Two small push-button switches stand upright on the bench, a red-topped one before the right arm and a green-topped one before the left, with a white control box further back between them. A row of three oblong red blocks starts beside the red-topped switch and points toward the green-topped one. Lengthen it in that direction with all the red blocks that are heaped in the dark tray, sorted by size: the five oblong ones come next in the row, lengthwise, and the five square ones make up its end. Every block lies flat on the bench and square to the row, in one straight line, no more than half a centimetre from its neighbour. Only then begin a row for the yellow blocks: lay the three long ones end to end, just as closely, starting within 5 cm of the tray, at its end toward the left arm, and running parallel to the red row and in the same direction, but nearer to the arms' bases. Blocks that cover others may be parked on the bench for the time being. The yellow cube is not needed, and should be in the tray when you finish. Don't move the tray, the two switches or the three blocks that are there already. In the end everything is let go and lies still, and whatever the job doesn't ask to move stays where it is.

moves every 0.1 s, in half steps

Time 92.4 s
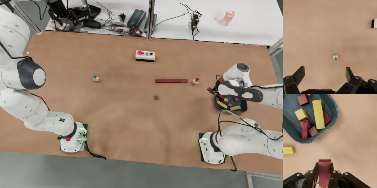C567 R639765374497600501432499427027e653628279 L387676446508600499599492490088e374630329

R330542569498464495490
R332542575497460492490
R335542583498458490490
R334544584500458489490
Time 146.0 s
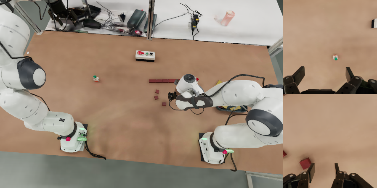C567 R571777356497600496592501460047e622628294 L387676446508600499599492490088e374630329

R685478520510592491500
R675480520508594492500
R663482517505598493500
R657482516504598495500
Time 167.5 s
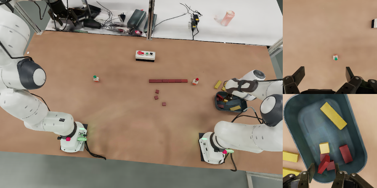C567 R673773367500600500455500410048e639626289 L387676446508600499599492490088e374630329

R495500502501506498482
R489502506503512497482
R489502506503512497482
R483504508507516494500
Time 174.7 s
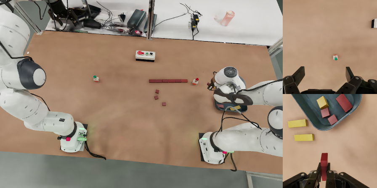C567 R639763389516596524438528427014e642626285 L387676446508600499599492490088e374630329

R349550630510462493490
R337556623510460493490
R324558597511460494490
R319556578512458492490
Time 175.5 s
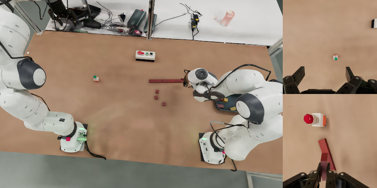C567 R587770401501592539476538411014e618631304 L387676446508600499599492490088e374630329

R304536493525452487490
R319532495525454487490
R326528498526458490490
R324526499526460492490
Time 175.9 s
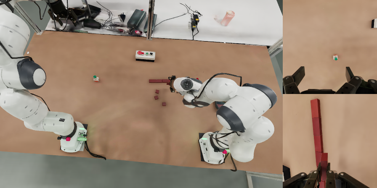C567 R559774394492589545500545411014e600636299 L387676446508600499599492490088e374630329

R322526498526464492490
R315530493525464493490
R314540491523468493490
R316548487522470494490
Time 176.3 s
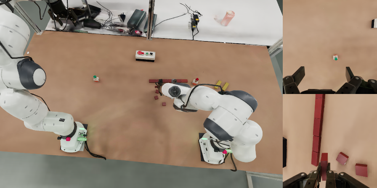C567 R534776388485585550517552416014e587643293 L387676446508600499599492490088e374630329

R344560493519478495490
R369566499517482496490
R403574508512488497490
R424578515510492498490
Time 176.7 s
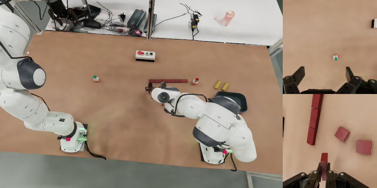C567 R517782385482583552526555421014e577651289 L387676446508600499599492490088e374630329

R448570519509496500490e429586488
R464562521506500501490e439576489
R481546518506498501490
R491534511507496499490
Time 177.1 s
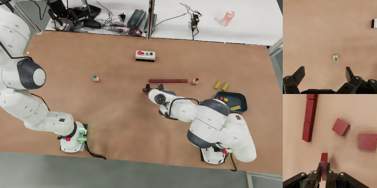C567 R514787385482583553525556421014e572657288 L387676446508600499599492490088e374630329

R491524511506496501490
R493520512506496501490
R493520512506498501490
R493522510505498498490
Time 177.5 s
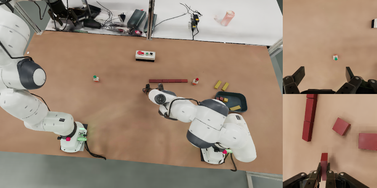C567 R514787386482583553525556421014e571657288 L387676446508600499599492490088e374630329

R493522510505498498490
R493522510505498498490
R494522508505498498490
R492522508
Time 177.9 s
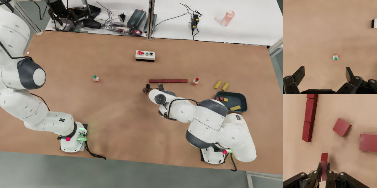C567 R514788386482582554525557422014e570659288 L387676446508600499599492490088e374630329

R493518506
R493510501
R498506499
R503504497
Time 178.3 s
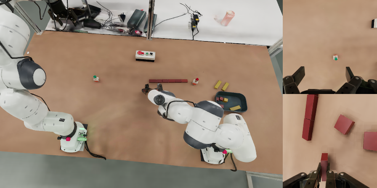C567 R512789387481581555526558423014e568661288 L387676446508600499599492490088e374630329

R506504496
R506504496
R506504496499500497514
R506504496499500497508
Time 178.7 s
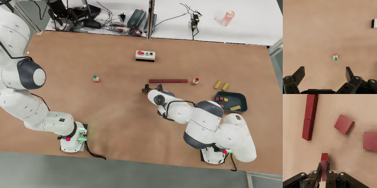C567 R512789387481581555526558423017e568661288 L387676446508600499599492490088e374630329

R506504496499500497508
R506504496
R503498497
R503494499
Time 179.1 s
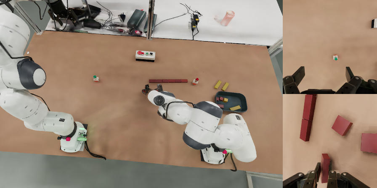C567 R513791387482581555527558423021e568662287 L387676446508600499599492490088e374630329

R502492501
R500492500
R500492500
R500492500
R500492500
R500492500
R504490491
R506490481
R511490470
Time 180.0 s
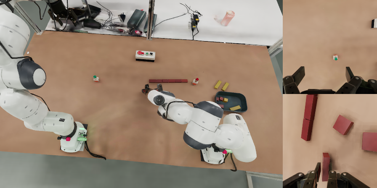C567 R512789387482581555527558423021e568661287 L387676446508600499599492490088e374630329

R518492458
R521494457
R521494461
R523482462
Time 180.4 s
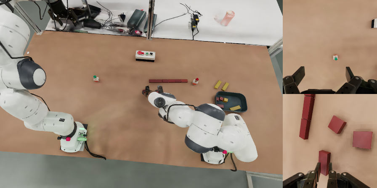C567 R513789382482581555528558423021e569660283 L387676446508600499599492490088e374630329

R526470461
R527458457495504502524
R526454455488506501524
R523462458483508499524
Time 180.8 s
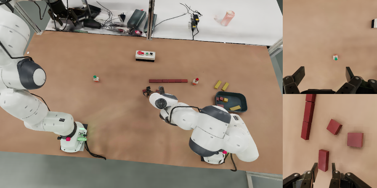C567 R516784379483582554526557422040e573655280 L387676446508600499599492490088e374630329

R520468465478508499512e558438517
R515476472477504497500e553446528
R509484474477502498500
R508490477477502498500
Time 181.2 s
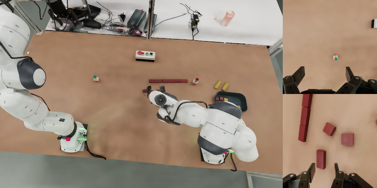C567 R518781375487587547525548416046e579648283 L387676446508600499599492490088e374630329

R504490486478504499500
R501488492480504500500
R494486493480504500500
R492486494480504500500
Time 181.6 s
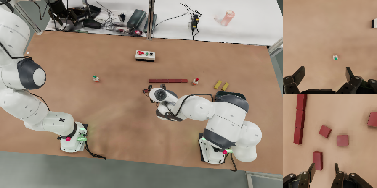C567 R519779374490592539523540411046e585644288 L387676446508600499599492490088e374630329

R492488494479506497500
R490488498477506498500
R488488501475506498500
R484492511473508497500
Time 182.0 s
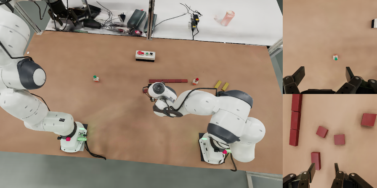C567 R520778374494596528520529406046e588642293 L387676446508600499599492490088e374630329

R481496518469508497500
R475502526460512496500
R472508534453514492500
R468516547461512494500
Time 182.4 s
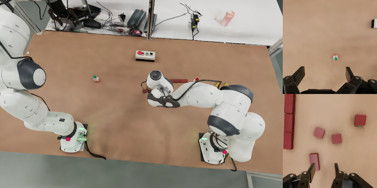C567 R519774376499600509514509401046e590642300 L387676446508600499599492490088e374630329

R463530560473508497500
R461546553486504498500
R465556539494502499500
R469554521
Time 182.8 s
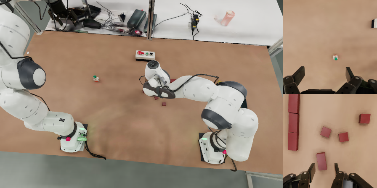C567 R518774383500600501512501401046e587646306 L387676446508600499599492490088e374630329

R474544510
R478536506
R480530506
R482528507
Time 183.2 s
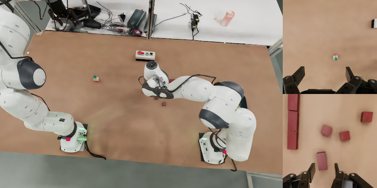C567 R516776383501600501512501401046e585648306 L387676446508600499599492490088e374630329

R484530506
R486528507
R490524509
R492514508
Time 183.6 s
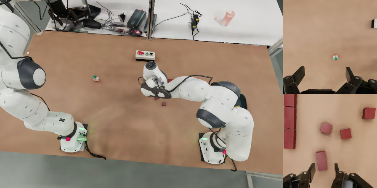C567 R515779383500600500512499401046e584650307 L387676446508600499599492490088e374630329

R495504507
R498496504
R500492500
R501492498
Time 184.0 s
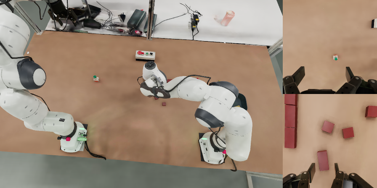C567 R514780384500600500512500401046e583651308 L387676446508600499599492490088e374630329

R502494496
R504494495
R504494495
R504494495
R505496493
R505496493
R505496493
R505496493
R505498493
R505498493
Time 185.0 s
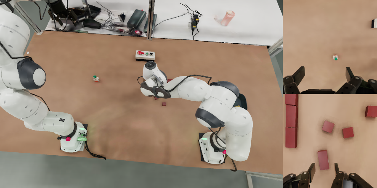C567 R514779384500600500512500401046e583651308 L387676446508600499599492490088e374630329

R503500497
hold
hold
hold
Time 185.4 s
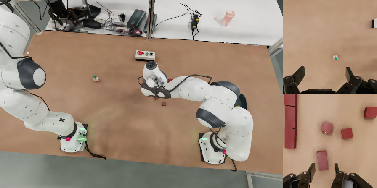C567 R515779384500600500512500401046e583650308 L387676446508600499599492490088e374630329

hold
R492516509501494498500
R483532519501488498500
R481554524501482498500
R480574531501478498500
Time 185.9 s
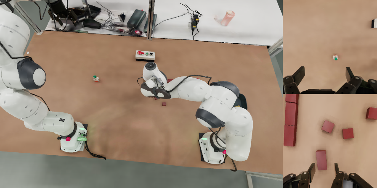C567 R514781383500600500518500402046e583651308 L387676446508600499599492490088e374630329

R481582533501484498500
R482580531501492498500
R481564529
R481548524
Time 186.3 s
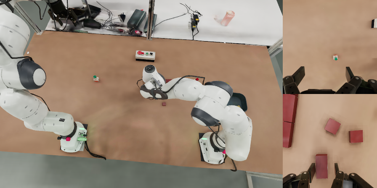C567 R514790384501600500523500403046e580656311 L387676446508600499599492490088e374630329

R483530519
R489518515
R489514515
R489514515
R489514515
R489514515
R489514515
